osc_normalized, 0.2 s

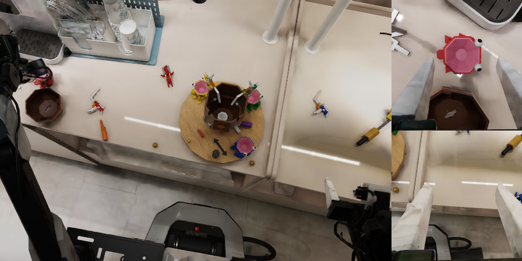R 296 -307 220, 78 2 -62, 3 -100 0, 65. L 511 592 84, 45 28 -85, 53 -85 1, 69. Camera 164 24 935, 27 5 -96, 17 -99 0

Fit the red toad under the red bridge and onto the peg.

[0.000, 0.000, 0.000, 0.000, 0.000, 0.000, -0.35, 0.028, 0.019, -0.068, -0.005, 0.013, 0.000, -0.43]
